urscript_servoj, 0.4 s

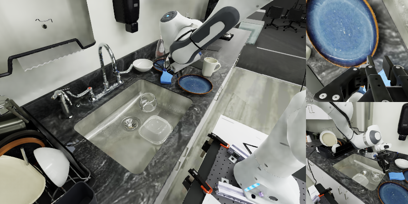R joints 1 8 -19 -127 -33 134 36, 502 -245 108, -7 -42 -90, 51 76 -40, 21. Camera 203 456 543, 42 -63 -66, -81 -59 5
servoj([0.0093, 0.1390, -0.3239, -2.2191, -0.5784, 2.3394, 0.6211])
rq_move(194)

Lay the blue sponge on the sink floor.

servoj([-0.0661, 0.3091, -0.3359, -1.9726, -0.2856, 2.3720, 0.8177])
rq_move(192)
